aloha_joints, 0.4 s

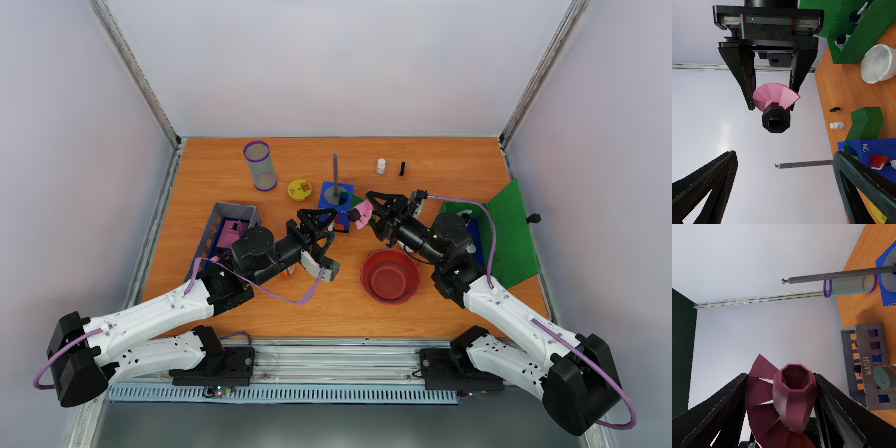R joints 32 57 32 25 -17 97, 276 -73 309, 65 76 1, -8 9 -99, 46. L joints -55 57 39 10 -3 88, 224 12 303, 62 -77 -14, -11 8 -99, 75. Camera -160 -12 966, 51 2 -86, 1 -100 -1
[-0.952, 0.991, 0.678, 0.182, -0.060, 1.534, 0.81, 0.566, 0.987, 0.560, 0.441, -0.302, 1.688, 0.49]

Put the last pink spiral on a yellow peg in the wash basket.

[-0.955, 0.978, 0.684, 0.184, -0.054, 1.542, 0.82, 0.566, 0.987, 0.560, 0.441, -0.302, 1.688, 0.43]
